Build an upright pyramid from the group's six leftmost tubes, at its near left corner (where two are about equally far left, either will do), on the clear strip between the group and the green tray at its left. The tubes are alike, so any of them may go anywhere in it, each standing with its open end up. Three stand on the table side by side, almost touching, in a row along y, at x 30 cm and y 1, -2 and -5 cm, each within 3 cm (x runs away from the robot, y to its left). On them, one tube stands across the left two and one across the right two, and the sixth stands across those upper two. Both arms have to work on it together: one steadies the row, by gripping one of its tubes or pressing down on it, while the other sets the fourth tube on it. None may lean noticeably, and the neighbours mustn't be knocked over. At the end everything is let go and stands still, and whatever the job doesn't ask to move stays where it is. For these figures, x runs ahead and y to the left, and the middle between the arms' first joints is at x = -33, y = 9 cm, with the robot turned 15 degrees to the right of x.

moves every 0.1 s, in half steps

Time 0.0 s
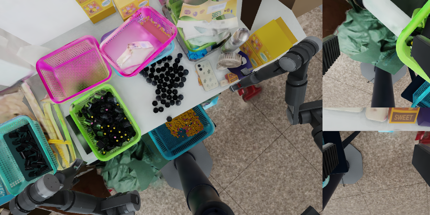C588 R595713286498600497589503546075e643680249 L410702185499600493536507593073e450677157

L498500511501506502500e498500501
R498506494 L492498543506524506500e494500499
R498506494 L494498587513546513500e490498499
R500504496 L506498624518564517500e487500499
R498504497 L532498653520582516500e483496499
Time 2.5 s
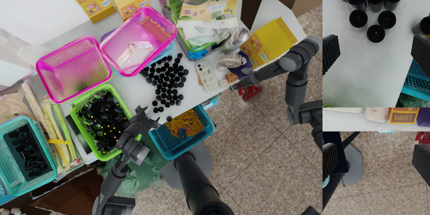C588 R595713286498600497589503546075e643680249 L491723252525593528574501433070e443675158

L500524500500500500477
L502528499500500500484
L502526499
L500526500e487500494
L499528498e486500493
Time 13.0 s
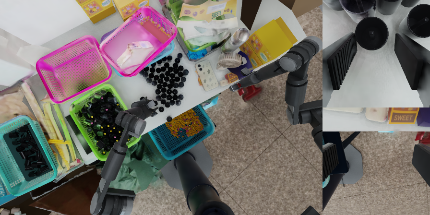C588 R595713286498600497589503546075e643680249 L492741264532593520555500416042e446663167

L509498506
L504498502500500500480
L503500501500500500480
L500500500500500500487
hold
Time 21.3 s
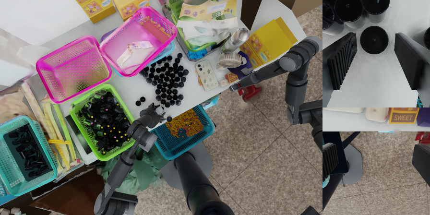C588 R595713286498600497589503546075e643680249 L501738256530593523561500421042e446671162

L503510501
L504512502
L504512502
L503508501
L503506501
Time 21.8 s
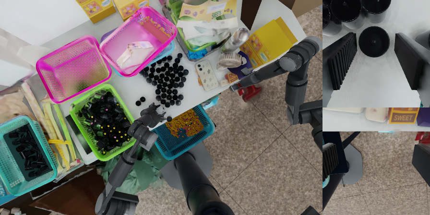C588 R595713286498600497589503546075e643680249 L502740257530593523561500421042e447672162

L501504502500498500480
L500502500500498500480
L502500499500500500487
hold
hold
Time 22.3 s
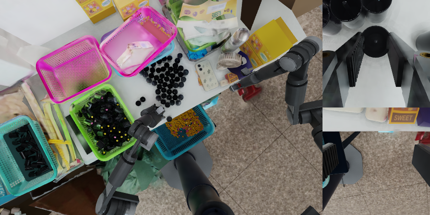C588 R595713286498600497589503546075e643680249 L502740257529593523562500421025e447672162

hold
L497492499
L494482499
L493476500
L494472499
L497484499
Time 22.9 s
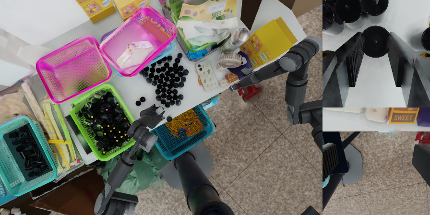C588 R595713286498600497589503546075e643680249 L501736256529593523561500421025e446671162

L498496501
hold
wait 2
L468492502e476490499
L396472508e428462496
L339448513e396438493
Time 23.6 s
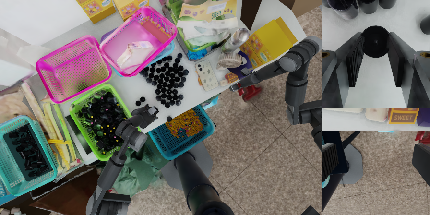C588 R595713286498600497589503546075e643680249 L489732256531593522560499420025e439667162

L358448513e412442493
L429474508e459470495
L481494503
hold
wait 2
R493502500501496502500e500500500
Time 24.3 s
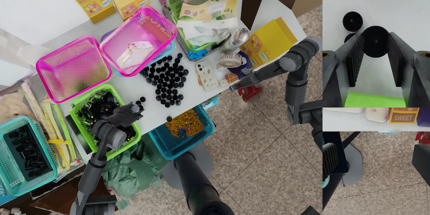C588 R595713286498600498588503547075e643680249 L474726258529593524562501421025e428660161

R472508504505486504500e497500499
R442516506510474508500e496498500
R412520504512464511500e493498500
R389524493514454515500e491496501
R370526479516446518500e493498500
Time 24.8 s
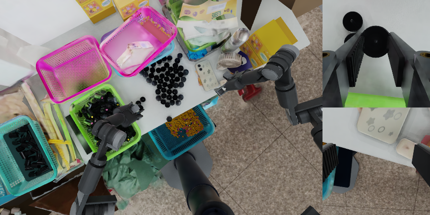C588 R576717287489599506572504569075e642680249 L474726258529593523562501421025e428660161

R361528461516442521500e492498498
R354528440514442522500e491496501
R356526421514442522500e491494501
R368524406512444523500e492494503
R383524397508448523500e495494503
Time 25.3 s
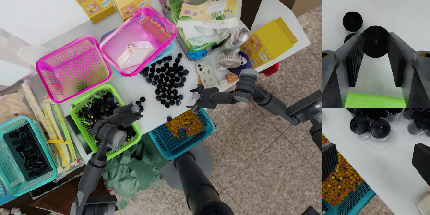C588 R537724270463593506523503597075e640679249 L474726258529593523562501421025e428660161

R401520395506454520500e495494503
R423518400504460517500e493494504
R441514412503468515500e497494502
R462510437502478511500e499496503
R481506463502488506500e498498501
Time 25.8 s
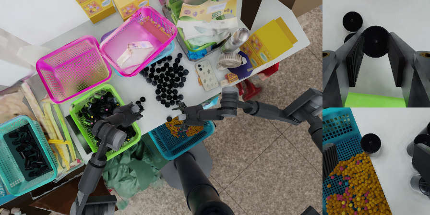C588 R516728246448585494488500599075e639678250 L474726258529593523562501421025e428660161

R494504487e501500502
hold
hold
hold
hold
R499506498500500500475
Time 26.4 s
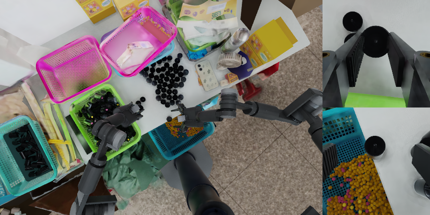C588 R515728244447585494487499599071e639678250 L474726258529593523562501421025e428660161

R499514498500500500475
R499518498500500500484
R498516497
R498516497
R497516499e500494504
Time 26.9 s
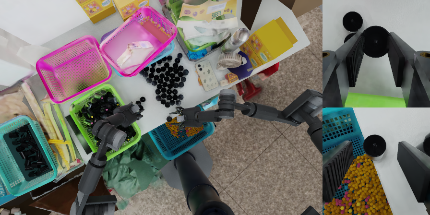C588 R515732244447584494487499599048e639679248 L474726258529593523562501421025e428660161

R497522499e500496504
R498526501
R499526498
R498524497
R495522496
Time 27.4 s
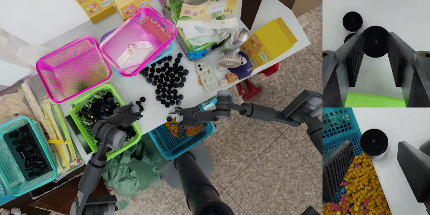C588 R514738244447584494487499599048e639679248 L474726258529593523562501421025e428660161

R495514496
R496506498
R497502499500500500474
R500502500500500500474
R500500500500500500483
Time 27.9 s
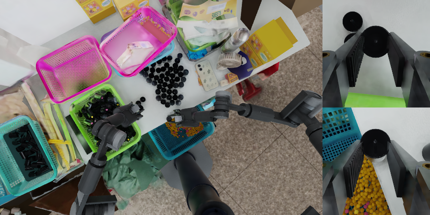C588 R513739244447584494487499599026e639680247 L474726258529593523562501421025e428660161

hold
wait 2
R500492500500500500507
R498482501
R499474503
R499472503e498480518
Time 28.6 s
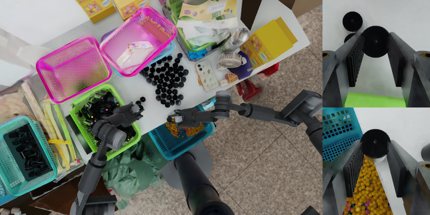C588 R513736243447585493487499599026e638679248 L474726258529593523562501421025e428660161

R499470503e499478520
R500470504
R500472504
R499484503
R499496503
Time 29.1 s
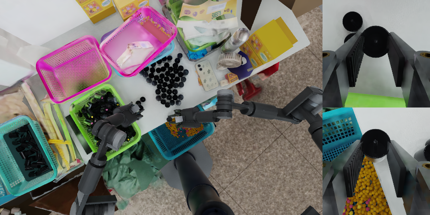C588 R513731244447585493486499599026e637675251 L474726258529593523562501421025e428660161

hold
hold
R494498506e494496502
R479498526e480492506
R460496549e460484509
R445492566e443476511
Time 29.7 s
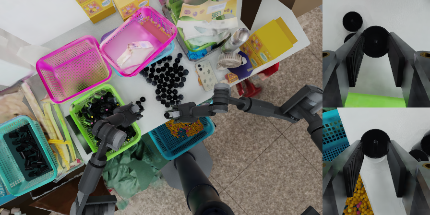C588 R508731251448585493486499599026e632673253 L474726258529593523562501421025e428660161

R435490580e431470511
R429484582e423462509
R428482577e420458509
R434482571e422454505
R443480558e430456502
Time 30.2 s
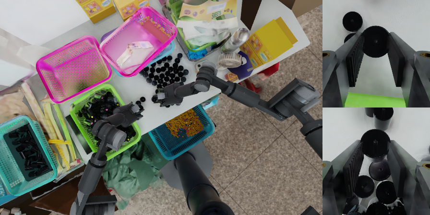C588 R491728272448585494486499599026e615664255 L474726258529593523562501421025e428660161

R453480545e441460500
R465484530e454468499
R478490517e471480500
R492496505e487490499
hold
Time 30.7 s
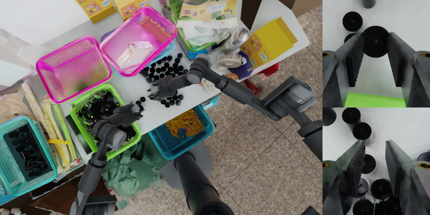C588 R485725278447585493487499599022e606658255 L474726258529593523562501421025e428660161

hold
hold
hold
R501504497500500500521
R504508495500502500521
R506510494500504500514
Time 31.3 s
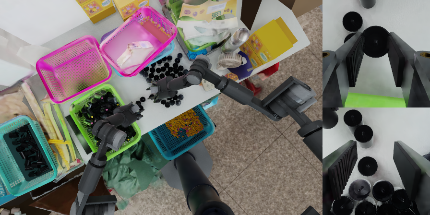C588 R485725277447584494488499599041e606658255 L474726258529593523562501421025e428660161

R505510492
R506510494
R504508495499502498500
R504508495
R502506496500502500500
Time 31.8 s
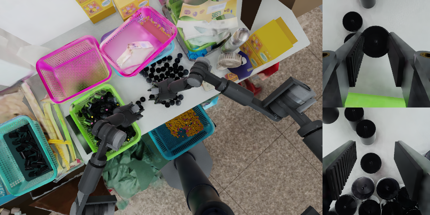C588 R486727276447585495489500599042e608660254 L474726258529593523562501421025e428660161

R503506498
R503508498
R502506499
R501506497500502500500
R502506499
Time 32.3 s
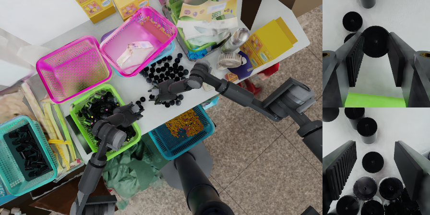C588 R486729275447585495491500600042e608661254 L474726258529593523562501421025e428660161

R503506498
R502504499
R501506497
R501506497500502500500
R502506499
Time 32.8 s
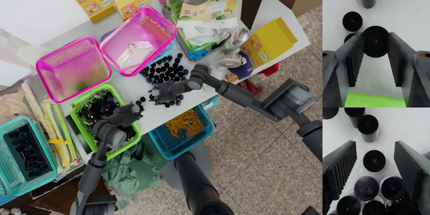C588 R486730275447585496492500600042e609662254 L474726258529593523562501421025e428660161

R502504499
R502504499
R502506499500502500500
R502504499
hold
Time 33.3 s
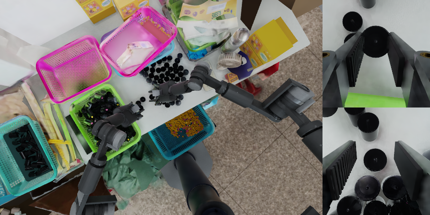C588 R486731274447585496492500600042e610663253 L474726258529593523562501421025e428660161

hold
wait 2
R503512501
R503522501
R504524500
R503522498
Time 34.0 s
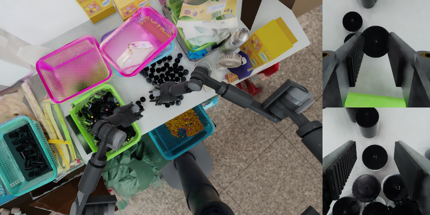C588 R487735274446584496493500600042e610664253 L474726258529593523562501421025e428660161

R500522496
R500518496
R503516498
R502514499
R503510501
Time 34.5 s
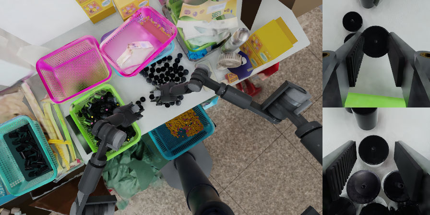C588 R488739275447585497493500600042e610666252 L474726258529593523562501421025e428660161

R503506501
R503504501500500500481
R503502501500500500481
R500500500500500500488
hold
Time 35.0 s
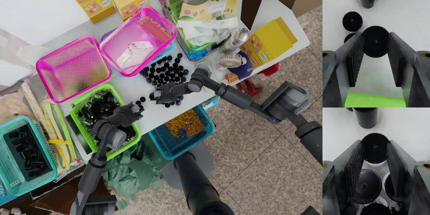C588 R488740274447585496493500600025e610666252 L474726258529593523562501421025e428660161

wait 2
R498490501
R497482502
R494476499
R491472497
R492478498
R494490499
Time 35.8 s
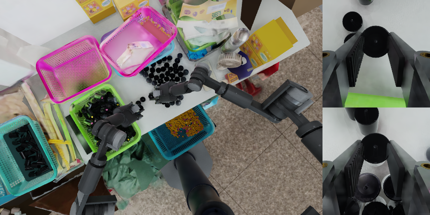C588 R487735275447585497493500600025e610664253 L474726258529593523562501421025e428660161

hold
hold
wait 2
R498498504500498500500e493496500
R493496512502490499500e478486500
R486492516502482499500e463474498
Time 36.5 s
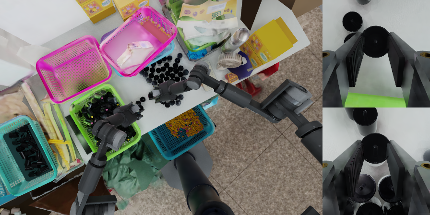C588 R486735276448585494487499599025e607662252 L474726258529593523562501421025e428660161

R481486515498480501500e456468498
R479484509498484501500e459470495
R486488504498490501500e471478495
R493494500e487490499
hold
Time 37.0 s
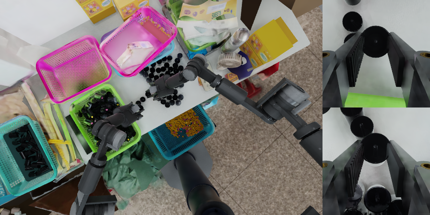C588 R483732277448585488476499597025e600657252 L474726258529593523562501421025e428660161

hold
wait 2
R497506499
R496512498
R497514495
R498514497
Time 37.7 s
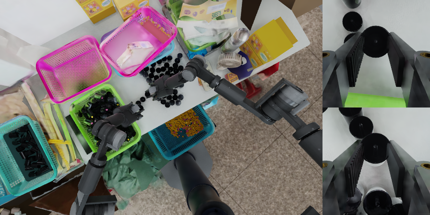C588 R482734277448585488476499597025e599657251 L474726258529593523562500421025e428660161

R498514497
R498512497
R498510497
R499508498
R499508498
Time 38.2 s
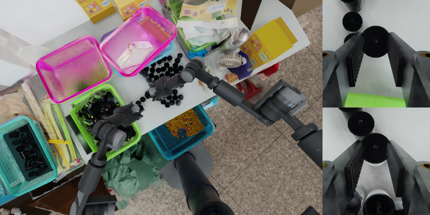C588 R482737277448585488476499597025e598658250 L474726258529593523562500421025e428660161

R499508498
R499508498
R499506498
R499504498
R499504498
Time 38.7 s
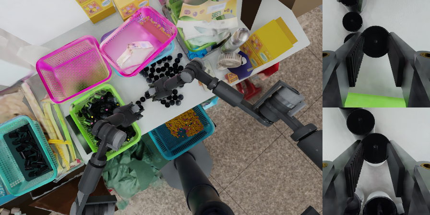C588 R482738276448585488476499597025e598658250 L474726258529593523562500421025e428660161

R499506498
R499506498
R499504498
R499504498
R499504498
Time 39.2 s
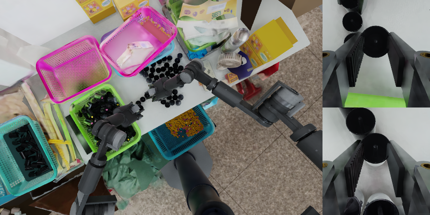C588 R481739276448585488476499597025e597658249 L474726258529593523562500421025e428660161

R499504498
R499506498
R499506498
hold
R500504500
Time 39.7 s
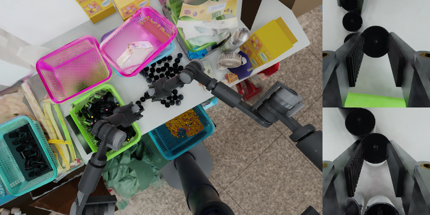C588 R481740276448584488476499597025e597659249 L474726258529593523562500421025e428660161

hold
hold
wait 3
L499500513
L496502524
L496502527
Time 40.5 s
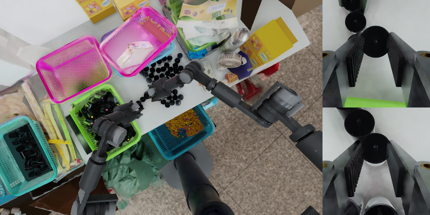C588 R480740276448584488476499597025e597658249 L474728261529593523562500421025e430659163

L497500528
L497500528
L497500528
L499500520
L500504512
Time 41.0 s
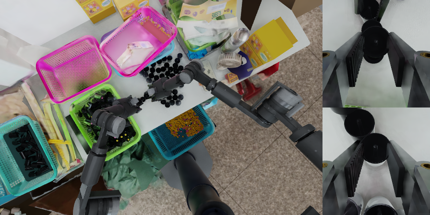C588 R480740276448584488476499597025e597658249 L473729266529593523562500421025e434654167

L500510507
L499510503
L500510500
L500508500
L499506498
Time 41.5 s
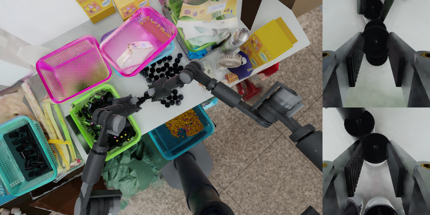C588 R480740276448584488476499597025e597658249 L472730268529593523562500421025e435654168

L499502498500500500520
L500500500500500500520
L500500500500500500515
hold
hold
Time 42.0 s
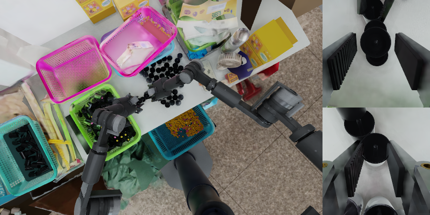C588 R480740276448584488476499597025e597658249 L472730268529593523562500421042e435654168

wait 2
L497488499
L496476500
L497484502
L498482501
L500474500
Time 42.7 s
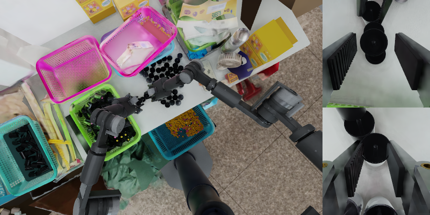C588 R480740276448584488476499597025e597658249 L472727267529593523561500421042e434653168

L498470501
L498470501
L498472501
L500472500
L500470500
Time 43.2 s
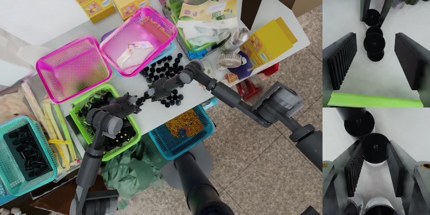C588 R480740276448584488476499597025e597658249 L472720267529593523561500421042e433651169

L498470501
L498470501
L498470501
L498472501
L498472501
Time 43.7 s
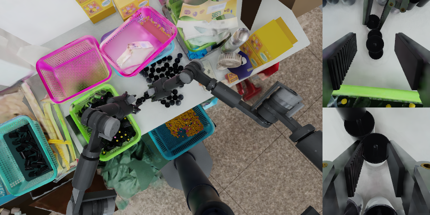C588 R480740276447584488476499597025e597658249 L472712267529593523561500421042e432647170

L500470500
L498470501
L498482501
L500494500
hold
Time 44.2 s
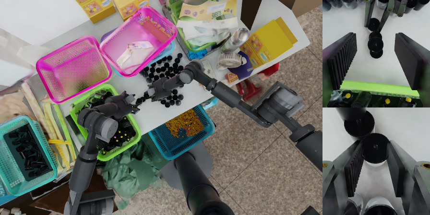C588 R480740276447584488476499597025e597658249 L472707267529593523561500421042e431645170

hold
hold
R500500500500500500516
R500500500500500500516
R500500500500500500511
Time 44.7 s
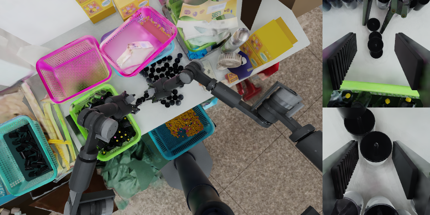C588 R481740276448584488476499597038e597659249 L472707267529593523561500421042e431645170

hold
hold
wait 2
R507496503
R514494503
R515494505
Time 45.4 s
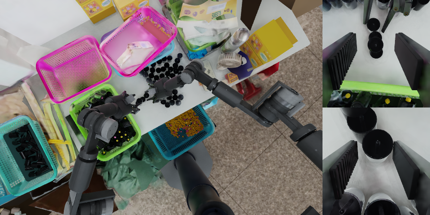C588 R482739276448584488476499597039e598659249 L472707267529593523561500421042e431645170

R514496503
R509486503
R505476504
R503472505
R503472505
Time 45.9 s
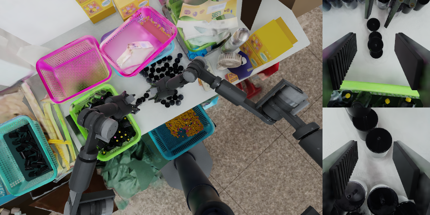C588 R484735276448585487476500597039e601659251 L472707267529593523561500421042e431645170

R502478503
R502490503
hold
hold
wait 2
R504498502e504500502
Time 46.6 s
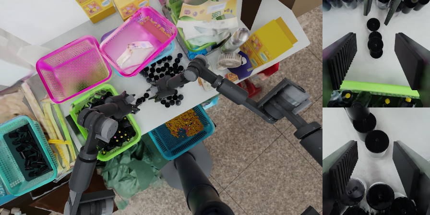C588 R484733277448584488476499597039e603658253 L472707267529593523562500421042e431645170

R515494512500506500500e519504507
R528490525500512500500e538510514
R543484534503514501500e555512519
R562482536503518501500e575516523
R575480535500520500500e587516525
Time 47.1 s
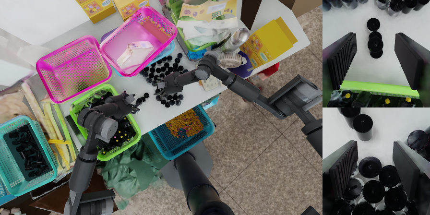C588 R494728283446584495489499599039e616661257 L472707267529593523562500421042e431645170

R586482530500522500500e597512521
R592480524503522501500e605510518
R600482512502520499500e609506513
R602484499502520499500e608502509
R599486491502518499500e603498505
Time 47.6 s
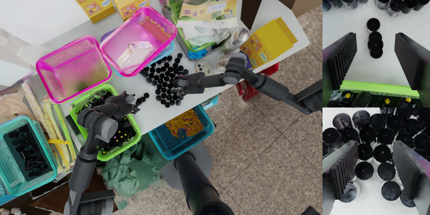C588 R518722286446584506510499599039e642662260 L472707267529593523562500421042e431645170

R593488483502516499500e595494500
R583490477501514497500e584490498
R570494476501510497500e567490497
R550494482500506500500e552492495
R531498489e531496497
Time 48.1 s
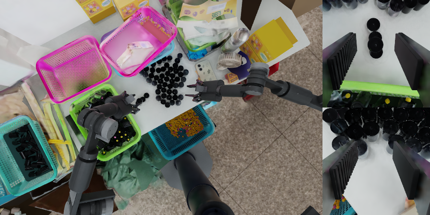C588 R536720280447584511520499598039e660661260 L472707267529593523562500421042e431645170

R515500497e512498500
R504500500
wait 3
L502504499e502504499
L509518496498496501500e509514499
L518532491496490505500e516524499
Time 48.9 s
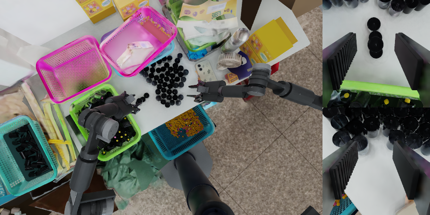C588 R537720280448584511520499598039e661660260 L472709267528593523564500423042e432647170

L526546485493486507500e525534498
L536554482493482507500e535544499
L546558480494478506500e541554493
L556560476494476506500e547558491
L563556476497474507500e553558490
